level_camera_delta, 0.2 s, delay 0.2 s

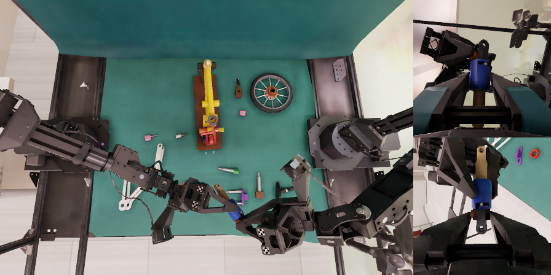R 87 473 -78, -79 60 -11, 55 79 28, 25. L 64 482 -48, 94 -16 -31, 14 99 -9, 27. Camera 793, 2 97 22, 100 -2 0

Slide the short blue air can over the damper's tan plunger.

R495501507501502500475 L500500502518495474473
